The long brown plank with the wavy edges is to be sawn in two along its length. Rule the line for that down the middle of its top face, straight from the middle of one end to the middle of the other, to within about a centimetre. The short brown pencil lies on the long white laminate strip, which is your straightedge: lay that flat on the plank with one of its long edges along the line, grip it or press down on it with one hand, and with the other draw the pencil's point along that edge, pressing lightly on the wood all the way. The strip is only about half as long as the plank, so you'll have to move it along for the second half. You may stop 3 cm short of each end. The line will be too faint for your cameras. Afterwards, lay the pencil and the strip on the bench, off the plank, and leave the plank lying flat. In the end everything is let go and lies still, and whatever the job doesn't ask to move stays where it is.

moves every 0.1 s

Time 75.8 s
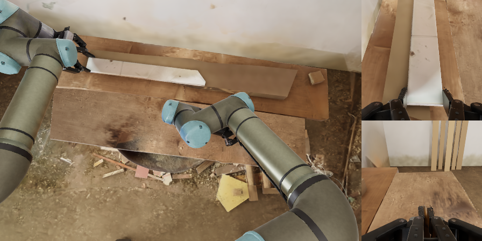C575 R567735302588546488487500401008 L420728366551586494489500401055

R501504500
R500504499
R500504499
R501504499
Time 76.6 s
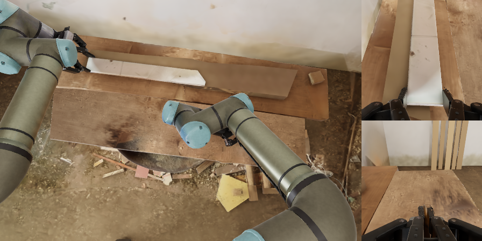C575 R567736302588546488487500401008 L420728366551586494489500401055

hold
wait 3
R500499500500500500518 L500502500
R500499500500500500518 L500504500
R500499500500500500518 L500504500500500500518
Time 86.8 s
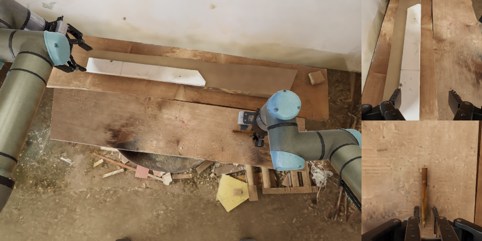C575 R570738304501600501513499599020 L427702356551586494489500401073

R501505499500499499500
R501504499
R501505499
R500505499
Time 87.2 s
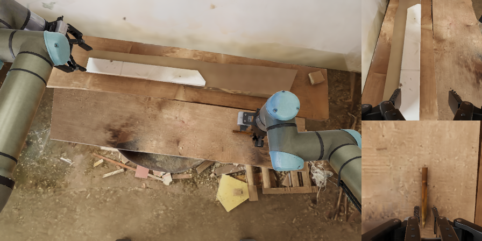C575 R571739304502600501513499599020 L427702356551586494489500401073

R500505499
R500505499
R501505499
R501505499
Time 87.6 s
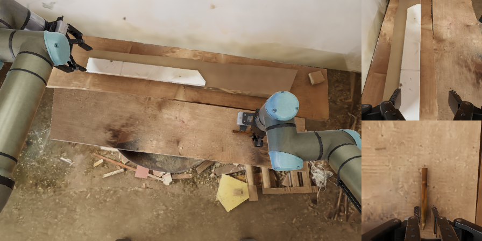C575 R570740304502600501512499599020 L427702356551586494489500401073

R501505499
R501505499
R501506499
R501505498
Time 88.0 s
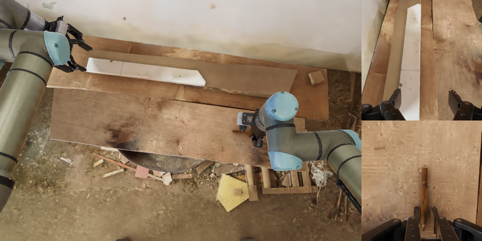C575 R570740304502600501512499599020 L427702356551586494489500401073

R501505498
R501505499
R501505499
R501506499
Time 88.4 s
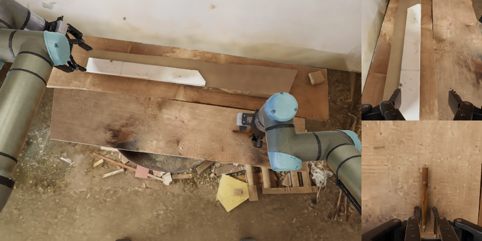C575 R570741304502600501512499599020 L427702356551586494489500401073

R501505499
R501506499
R501505499
R501506499
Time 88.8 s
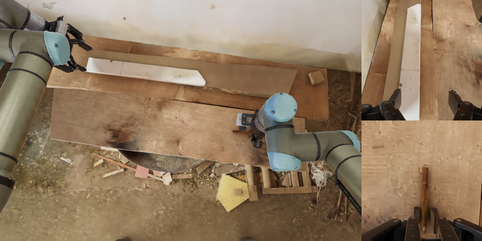C575 R570742304502600501512499599020 L427702356551586494489500401073

R501505499
R500500500
R500500500
hold
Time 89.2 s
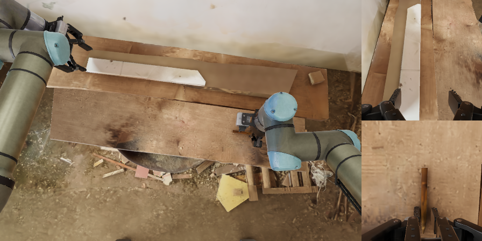C575 R570742304502600501512499599020 L427702356551586494489500401073

R500502500
R500502499
R500502499
hold
R501501500501500500480
R501501500501500500480
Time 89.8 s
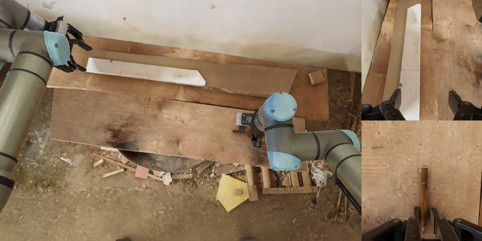C575 R570742304502600501512498599014 L427702356551586494489500401072

R500501500501500500481
R500498499500500500491
R500498499500500500491
R500498499500500500491
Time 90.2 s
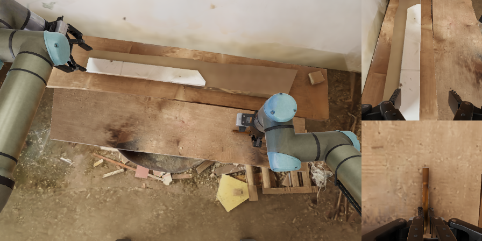C575 R570742304502600501512498599009 L427702356551586494489500401072

hold
hold
hold
hold
R496480502
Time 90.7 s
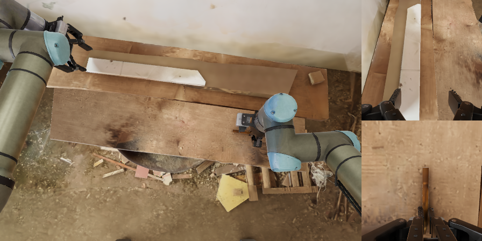C575 R570742304502600502512498599009 L427702356551586494489500401072

R492460505
R488443508
R488444508
R492464505
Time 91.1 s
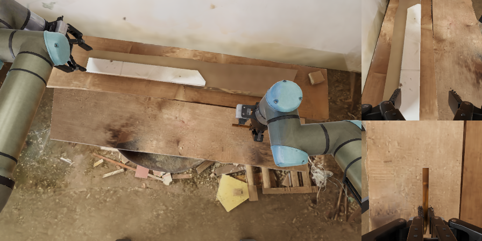C575 R567724306502600502512498599009 L427702356551586494489500401072

R496484503
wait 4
R497500502500500502491
R489499505499499506491
R476496509499498512491
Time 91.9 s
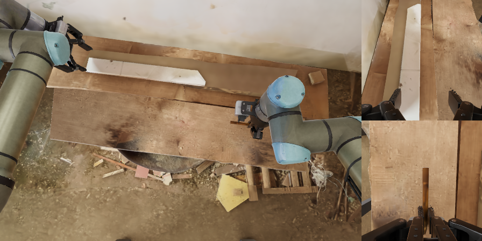C575 R564721307498600501512499599009 L427702356551586494489500401072

R464492514498497518491
R455486518499496523491
R451479522499496527491
R449472524501495529491
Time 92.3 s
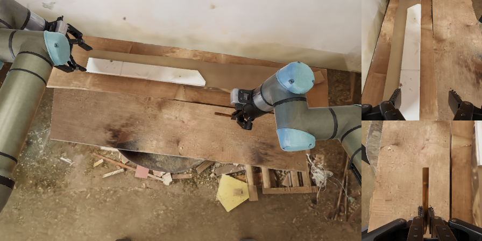C575 R547715314469595499507503600009 L427702356551586494489500401072

R450466526501496529491
R454462526502496528491
R461460525502497526491
R469463522503497522491
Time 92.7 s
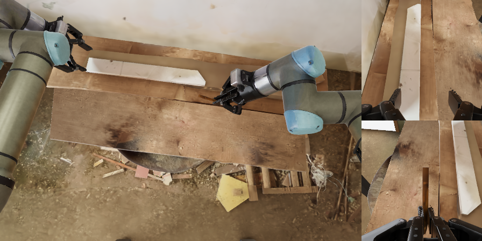C575 R531702323439579499501502600009 L427702356551586494489500401072

R478470517503498517491
R487481511502499511491
R495491505500500505491
R499498502
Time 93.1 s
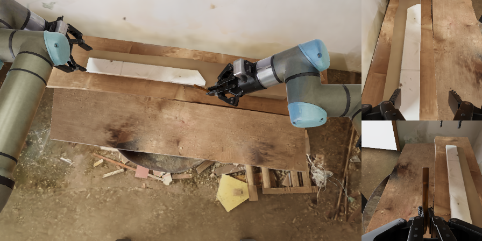C575 R527695326429571500500500600009 L427702356551586494489500401072

hold
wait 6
L508499500
L528496499500499500500
L559492496501497500500
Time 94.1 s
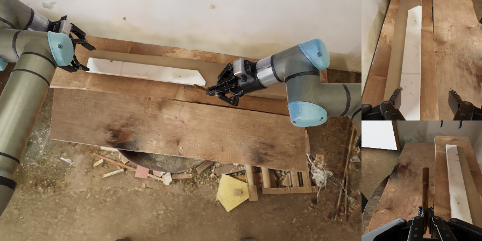C575 R527695326430571500500500600009 L433701356551586494489500401072

L589487490501496499500
L610483482502496497500
L622479472501496495500
L627477461501496494500
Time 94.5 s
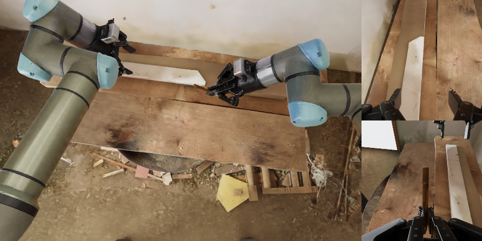C575 R527695326430571500500500600009 L471695349555584499495502400072

L622476452499496493500
L612477447499497493500
L594479447498497493500
L573483454498498494500
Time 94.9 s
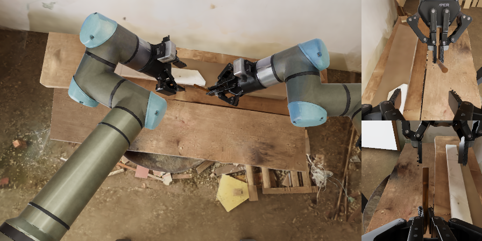C575 R527695326430571500500500600009 L509687332562579500499501400072

L544489469498499496500
L520495485
L505499496
hold
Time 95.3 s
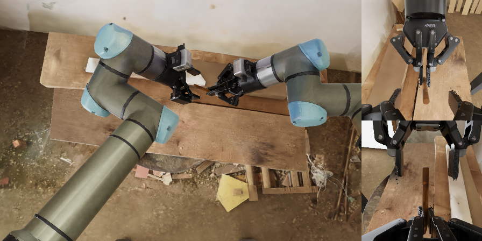C575 R527695326430571500500500600009 L517685326563577500500500400072

hold
hold
L504503499500500500460
L506506499500500500460
L508508499500500500460
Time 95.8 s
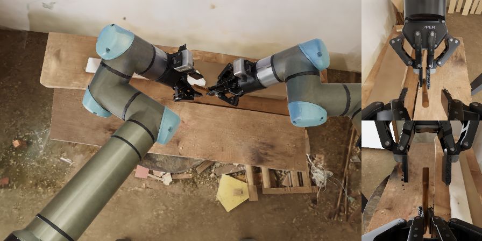C575 R527695326430571500500500600009 L519685326564577500500500400044

L506509499500500500469
L506508499500500500486
L505508499499500500493
L505508500
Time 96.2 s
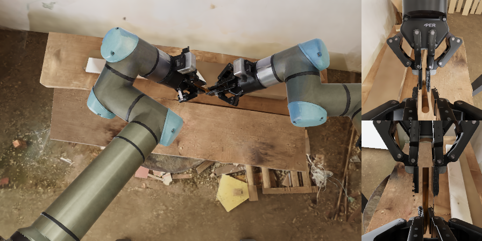C575 R527695326430571500500500600009 L520688326564577500500500400022

L505507500
L505505500
L505505500
L503504500
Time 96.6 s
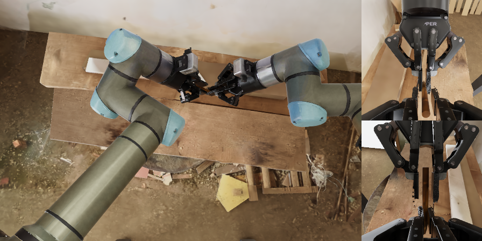C575 R527695326430571500500500600009 L522689326564577499500500400022

L503504500
L503504500
L503505500
L503504500
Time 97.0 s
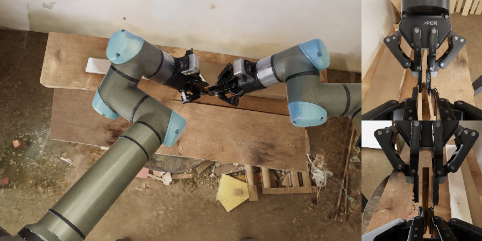C575 R527695326430571500500500600009 L523690326564577499500500400022

L502503500
L503504499
L503504500
L503504500
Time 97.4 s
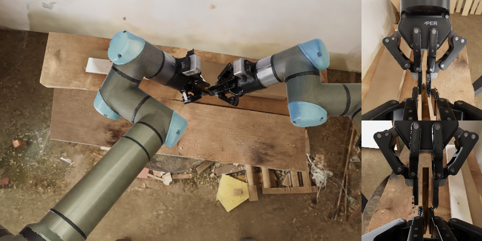C575 R527695326430571500500500600009 L523691326564577499500500400022

L502504500
L502503500
L503504500
L503504500
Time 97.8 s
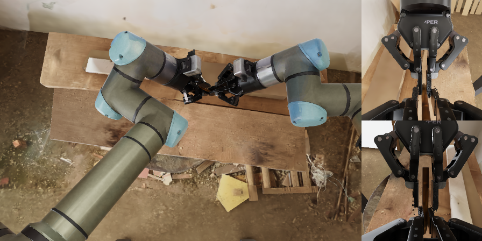C575 R527695326430571500500500600009 L524692326564577499500500400022

L503504500
L501503500500500501478
L501502500500500501478
L501501500500500500480
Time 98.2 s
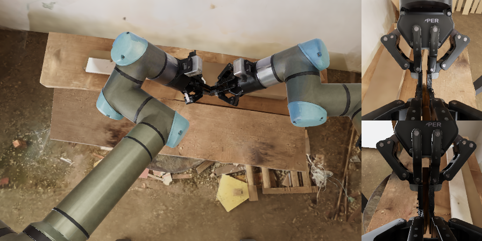C575 R527695326430571500500500600009 L524692326563577500500500400010

L501501499500500500490
L501501500500500500490
L500501499500500500490
hold
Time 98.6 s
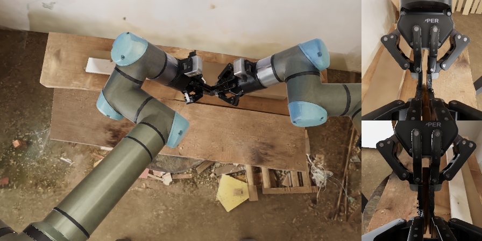C575 R527695326430571500500500600009 L524692326564577500500500400010

hold
hold
hold
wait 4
R499500499501500500514
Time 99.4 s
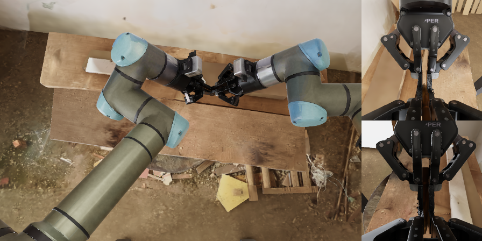C575 R527695326430571500500500600009 L524692326564577500500500400010

R499500499501500500513
R499499500501500500513
R500498500
hold
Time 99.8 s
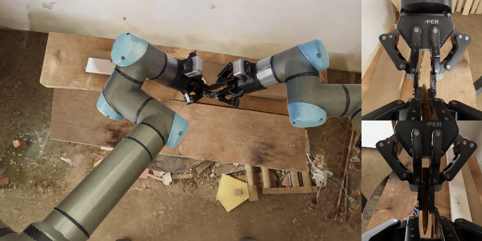C575 R527695326430571500500500600022 L525692326564577500500500400010

hold
hold
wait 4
R504495500500500500540
R509491500500500500540
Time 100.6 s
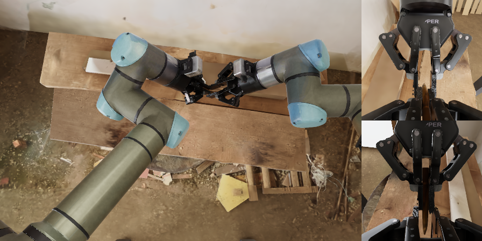C575 R527694326430571500500499600030 L525692326564577500500500400010

R510490500500500500540
R509493500499500500536 L494500501
R507494500499500500523 L488499502
R508494500499500500510 L483497503
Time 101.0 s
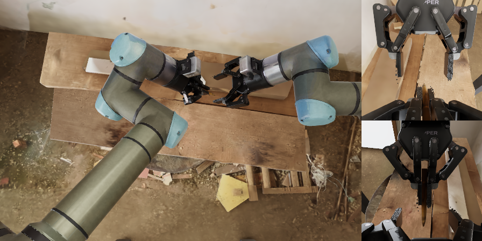C575 R530691326430571500500500600072 L523693326564577499500500400010

R508494500 L481495505
R508494500 L482495504
R508494500 L482496504
R508494500 L482495504
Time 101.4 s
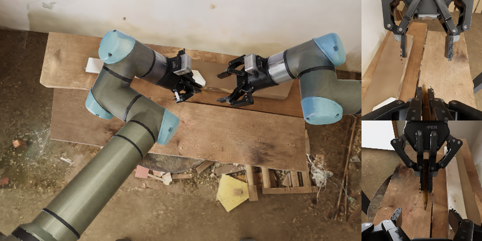C575 R533689326429571500500500600073 L517692327564577499500500400010

R506496500 L487496503
R505497500 L487496503
R505497500 L486497503
R507496500 L481496504
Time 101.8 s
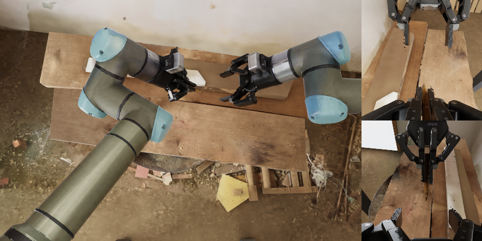C575 R534687326429571500500500600073 L512691328564577499500500400010

R507495500 L481495504
R507496500 L482495504
R506495500 L482495504
R506496500 L483496504
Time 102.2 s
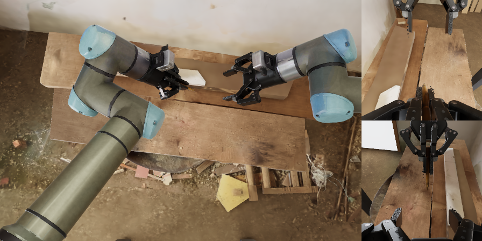C575 R536685326429571500500500600073 L506690329564577499500500400010

R505497500 L487496503
R504500500 L488497503
R502501500 L489497502
L487497503
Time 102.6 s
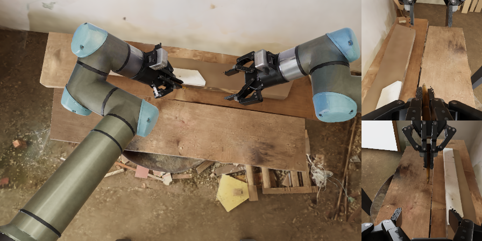C575 R537684326429571500500500600073 L503689329564577499500500400010

L489496502
L489497503
L491496502
L491497502
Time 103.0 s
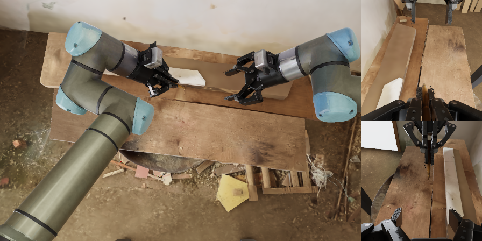C575 R537684326430571500500500600073 L500689330564577499500500400010

L492497502
L492498502
L493498502
L493497502
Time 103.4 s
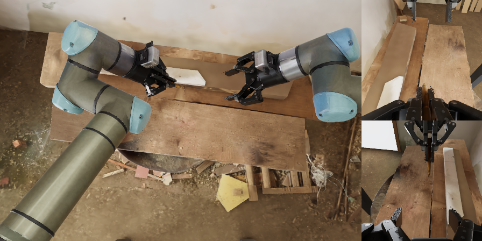C575 R537684326430571500500500600073 L498688330564577499500500400010

L494497502
L494497502
L495497502
L495497502
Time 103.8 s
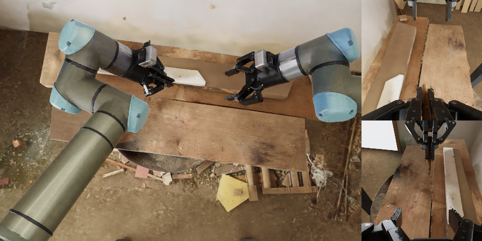C575 R537684326430571500500500600073 L496688330564577499500499400010

L496497501
L495497501
L495497501
L495498502
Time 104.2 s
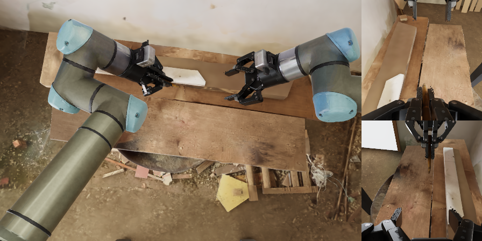C575 R537684326430571500500500600073 L495688330564577499500500400010

L496498502
L495498502
L495497502
L495497502
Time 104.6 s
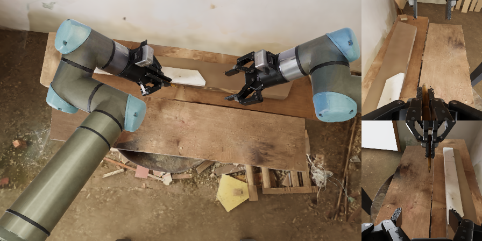C575 R537684326430571500500500600073 L494688330564577499500499400010

L496497502
L497497502
L498497501
L498497501
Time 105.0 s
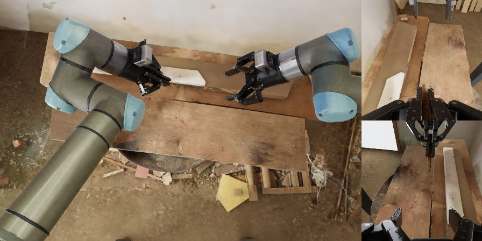C575 R537684326430571500500500600073 L494688331564577499500500400010

L498498501
hold
hold
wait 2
R496508508
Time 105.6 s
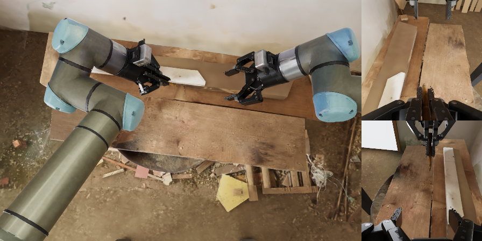C575 R537685326430571500500500600073 L493687331564577500500500400010

R486530528499501496500
R471559552499504492500
R456585566498506488500
R449597565499507489500
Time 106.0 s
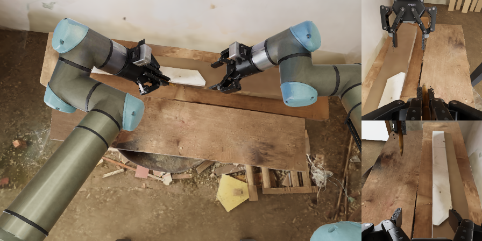C575 R527706344437578502505501600073 L493687331564577500500500400010

R450591553499507491500
R464565533500505494500
R481531514500503497500
R494508503
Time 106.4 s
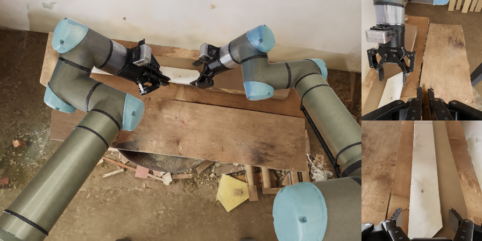C575 R515727356443582505511501599073 L493687331564577500500500400010

hold
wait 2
R499502499
R500504499
R500505500
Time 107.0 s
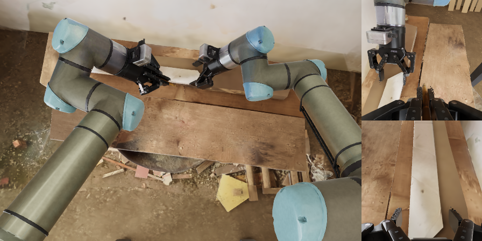C575 R515728355443582506511501599073 L493687331564577500500500400010

R500506500
R500506500
R500505500
R500505499
